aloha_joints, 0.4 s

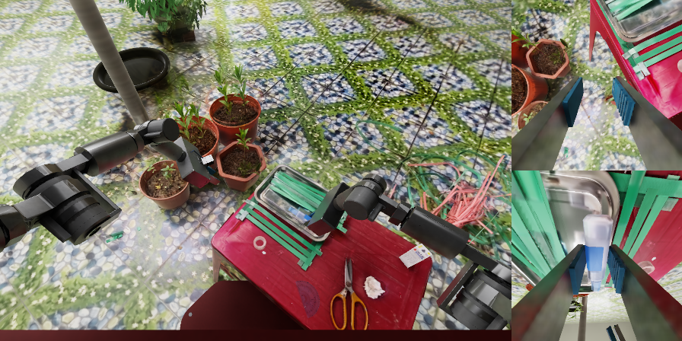R joints 134 -81 27 67 46 -68 -7, 398 -181 78, 15 27 -95, -82 57 3, 25. L joints -142 -101 133 -16 -54 48 55, 543 145 120, 19 -42 -89, -91 -41 0, 35. Torso joints 16. Base. Camera 60 -1 815, 59 0 -81, 0 -100 0
[-2.473, -1.766, 2.316, -0.283, -0.938, 0.836, 0.965, 0.48, 2.337, -1.408, 0.478, 1.177, 0.807, -1.185, -0.130, 0.34, 0.016, 0.000, 0.000, 0.000]

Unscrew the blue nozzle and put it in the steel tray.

[-2.473, -1.766, 2.316, -0.283, -0.938, 0.836, 0.965, 0.48, 2.312, -1.423, 0.470, 1.210, 0.996, -1.045, -0.458, 0.24, 0.016, 0.000, 0.000, 0.000]
